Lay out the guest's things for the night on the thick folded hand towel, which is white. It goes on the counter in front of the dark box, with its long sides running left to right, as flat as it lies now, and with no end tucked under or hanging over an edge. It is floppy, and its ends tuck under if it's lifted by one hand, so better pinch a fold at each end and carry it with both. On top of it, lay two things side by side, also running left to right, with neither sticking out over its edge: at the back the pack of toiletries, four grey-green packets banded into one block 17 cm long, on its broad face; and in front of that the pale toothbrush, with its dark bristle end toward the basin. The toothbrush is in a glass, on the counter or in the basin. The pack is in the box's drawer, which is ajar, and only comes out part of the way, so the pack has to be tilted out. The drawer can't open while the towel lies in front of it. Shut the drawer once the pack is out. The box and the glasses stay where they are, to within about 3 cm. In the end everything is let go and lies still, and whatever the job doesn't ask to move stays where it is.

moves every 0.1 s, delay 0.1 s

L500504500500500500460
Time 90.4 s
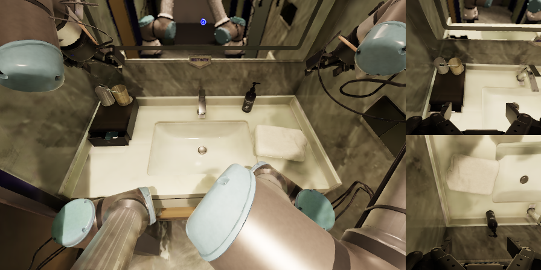C553 R597583378500588548400500499088 L428579372496586551600500507088

L500508500500500500460
L500511500500500500460
L500512500
L500512500500500500460
L500511500500500500460
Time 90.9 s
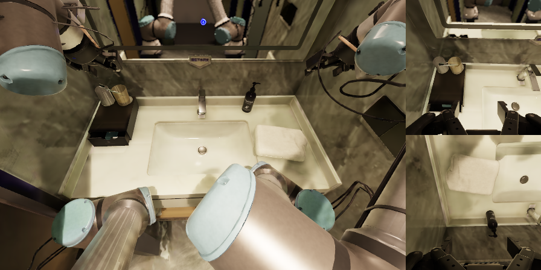C553 R597583378500588548400500499088 L428582372496586551600500507050

L500510500500500500474
L500510500500500500477
L500509500500500500480
L500508500500500500491
L500507500
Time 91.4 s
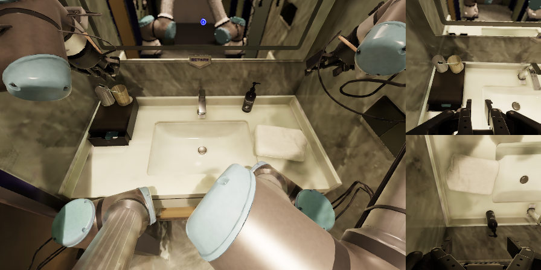C553 R597583378500588548400500499088 L428585372497586550600500507025

L500506500
L500506500
L500505500
L500505500
L500505500
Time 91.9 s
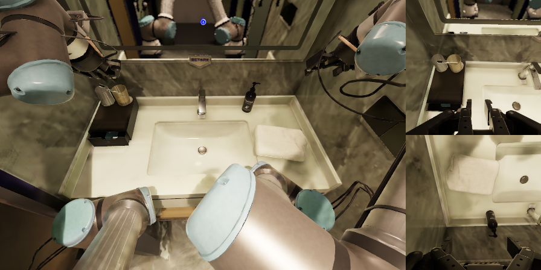C553 R597583378500588548400500499088 L428586372497586550600500507024

L500504500
L500504500
L500504500
L500504500
L500504500
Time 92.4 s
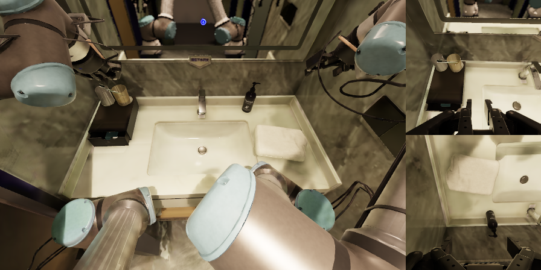C553 R597583378500588548400500499088 L428588372497586550600500507024

L500504500
L500504500
L500504499
L500503499
hold
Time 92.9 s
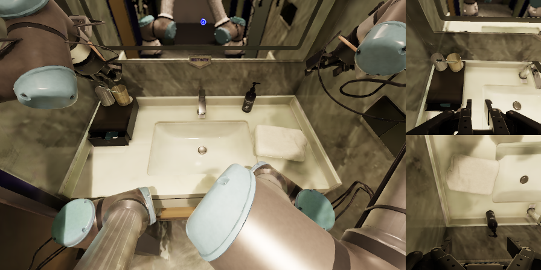C553 R597583378500588548400500499088 L428589372497586550600500507024

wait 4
L499501501
L497504503499502502500
L492509506498505505500
L487516509496508508500
L480524513494511511500
L475531515493515514500
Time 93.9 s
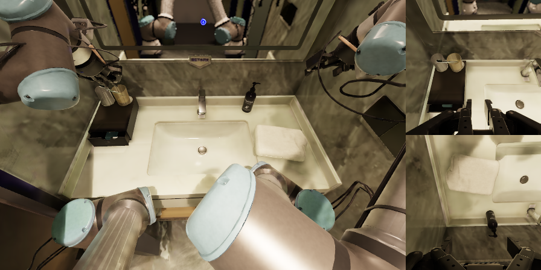C553 R597583378500588548400500499088 L427591373495587549600504503024

L469538517491518516500
L465544518489521518500
L461550518487524520500
L458555517485527521500
L455559515483529522500
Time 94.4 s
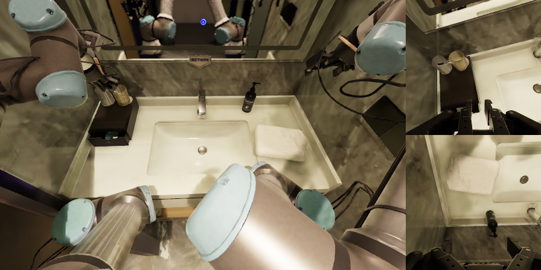C553 R597583378500588548400500499088 L417603378489590543596520483024

L454563513481531522500
L453566509479533522500
L453567506478535521500
L453568502476536520500
L454568498476536519500
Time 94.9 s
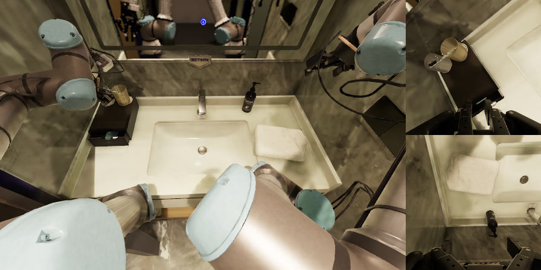C553 R597583378500588548400500499088 L404621382479593530578534448024

L456567495475536518500
L458566491475536516500
L461563489475535514500
L464559486475534512500
L467555485476532510500
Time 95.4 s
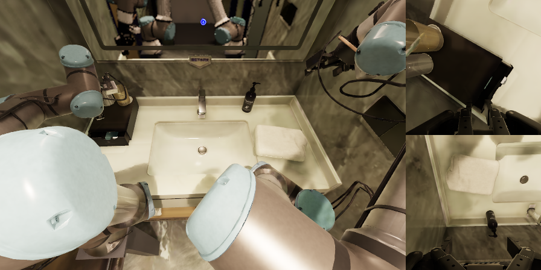C553 R597583378500588548400500499088 L391641381470594515546528416024

L471550484477529509500
L474545483479527507500
L478539484481523506500
L482533486483520504500
L486526488487516503500
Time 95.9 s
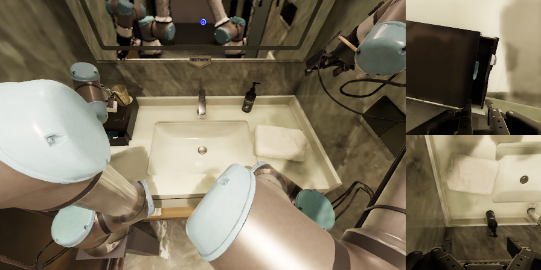C553 R597583378500588548400500499088 L382656376465593504517510402024

L490519491490511502500
L494512494494507501500
L496507497496504501500
L498503498
L499502499
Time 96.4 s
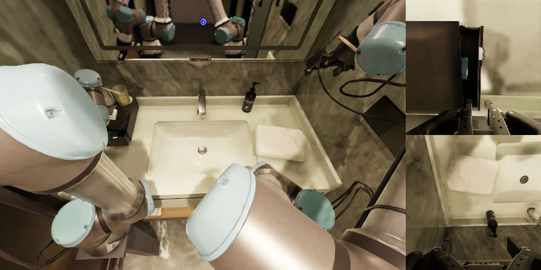C553 R597583378500588548400500499088 L379661374463593499505501400024

hold
hold
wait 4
L500505498
L500511496
L499516494
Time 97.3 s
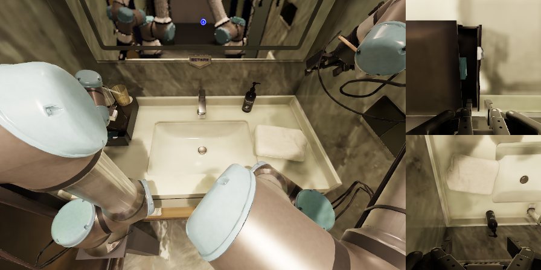C553 R597583378500588548400500499088 L379662373462593498504500400024

L499516494
L499518496
L499520497
L499522499
L500523499
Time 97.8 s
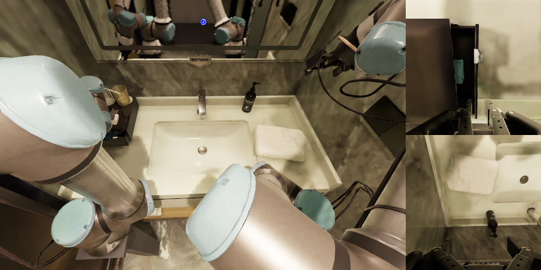C553 R597583378500588548400500499088 L379667372462593498504500400024

L500519499
L500515495
L500510492
L500506486
L500504482498500499500
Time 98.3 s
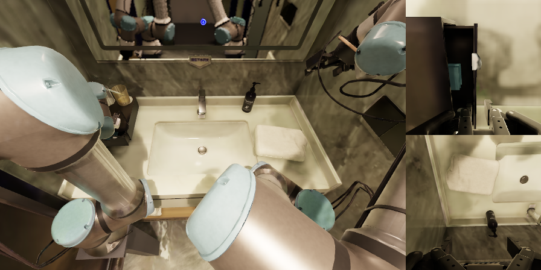C553 R597583378500588548400500499088 L379672371462593498504500400024

L501501478
L501500476497499498500
L501500475497499498500
L501500475496499498500
L501500477497500498500
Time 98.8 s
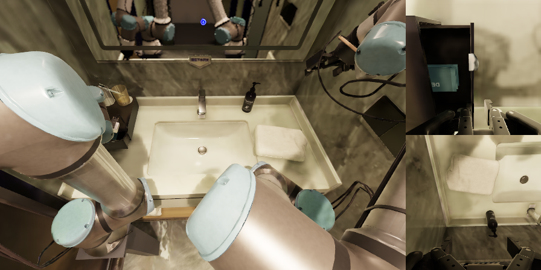C553 R597583378500588548400500499088 L379673365463593496505497400024

L501500477497500499500
L501500476497500499500
L501500476496500499500
L501500475496500499500
L501500475496500498500
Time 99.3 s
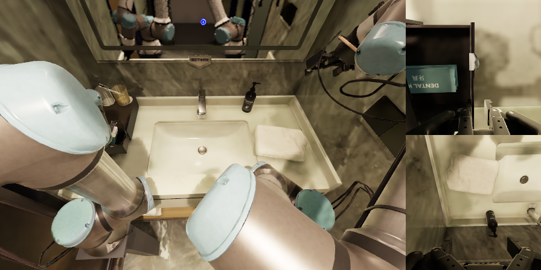C553 R597583378500588548400500499088 L379673358465593493505494400024

L501500476496500498500
L501500477497500498500
L501500482
L501500484498500499500
L500500485
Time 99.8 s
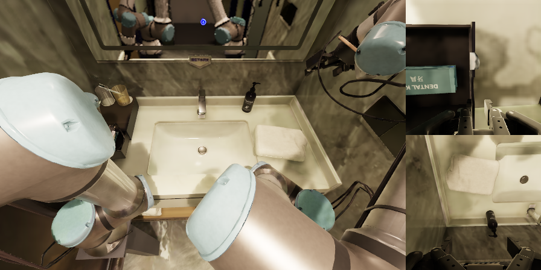C553 R597583378500588548400500499088 L380673351466593489504490401024

L500500485498499499500
L500500486
L500500487498499499500
L500499488
L500499489
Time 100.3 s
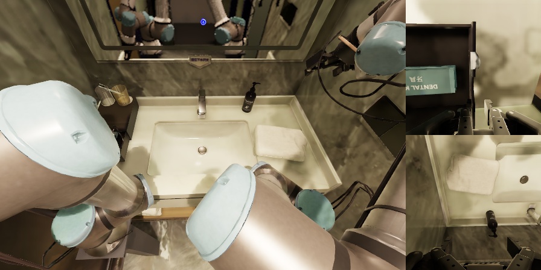C553 R597583378500588548400500499088 L380673347467594487505488401024

L500499489498500500500
L500500490
L500500491
L500500492
L500500493499500499500
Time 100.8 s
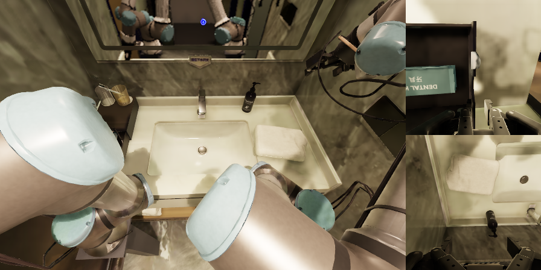C553 R597583378500588548400500499088 L380673344467593486505487401024

L500500493
L500500494
L500500495
L500500495
L500500495499500500500
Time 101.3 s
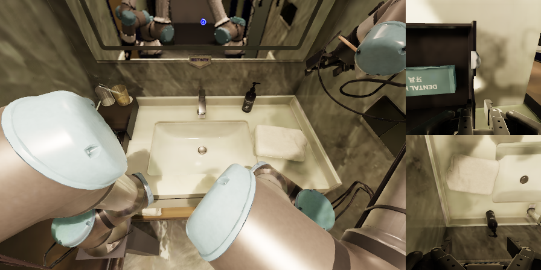C553 R597583378500588548400500499088 L380673342468593485505486401024

L501500495
L501500495
L500500495
L500500495
L500500495499500499500
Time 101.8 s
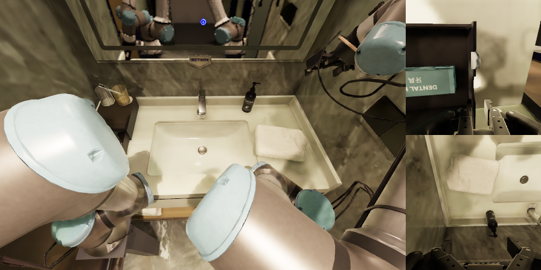C553 R597583378500588548400500499088 L380673341468593485505485401024

L500500495
L500500496
L500500497
hold
hold
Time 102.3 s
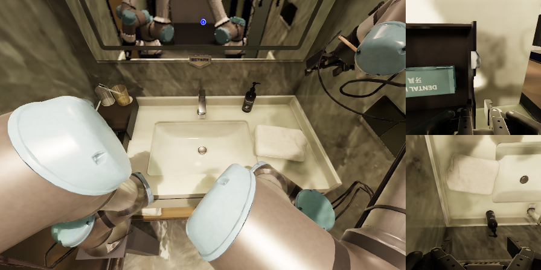C553 R597583378500588548400500499088 L380673340468593484504485401024

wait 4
L500494503
L500488505
L499467510
L499447516
L501428517501500501500
L504415516502500502500
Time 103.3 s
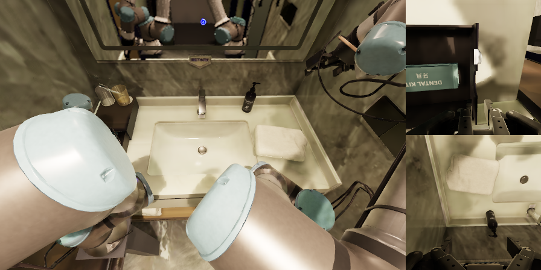C553 R597583378500588548400500499088 L380667341469594484504484401024

L504430512
L506426510503500502500
L507423510503500501500
L508414511504500501500
L509407511504500501500
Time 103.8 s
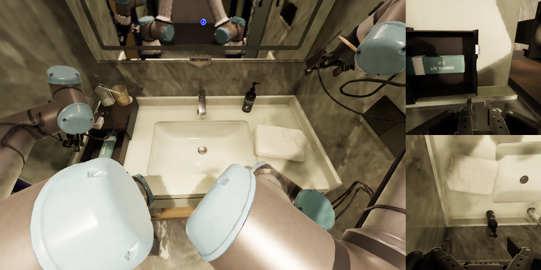C553 R597583378500588548400500499088 L382642346467593486505487401024

L507427509503500501500
L508425509503501502500
L508422509503501502500
L509414510504501502500
L507431508503500501500
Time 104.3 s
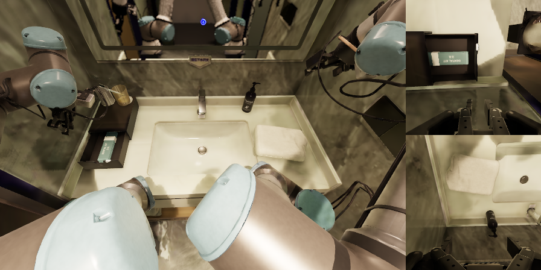C553 R597583378500588548400500499088 L384620348466593489505490401024

L507427509503500501500
L508423509504500501500
L508415511504500502500
L509408511504501502500
L507428509503501501500
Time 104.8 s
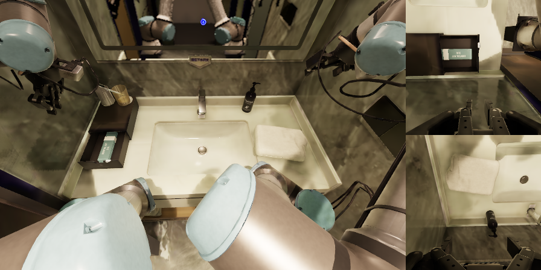C553 R597583378500588548400500499088 L386597351465593492505493400024

L507425509503501501500
L508423509503500501500
L509415511504500502500
L509408512504500502500
L507428509503500502500
